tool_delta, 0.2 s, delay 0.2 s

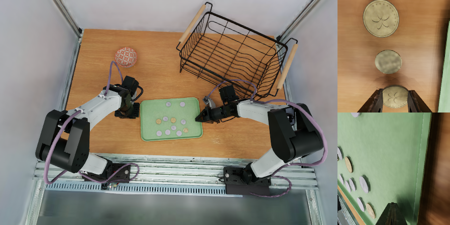R 150 809 229, -74 67 -7, 67 74 5, 0. L -168 795 243, 0 100 0, 100 0 -2, 24. Camera 823, 1 95 31, 100 -1 0

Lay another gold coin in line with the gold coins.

R499510502494500501500 L493498509501498500489
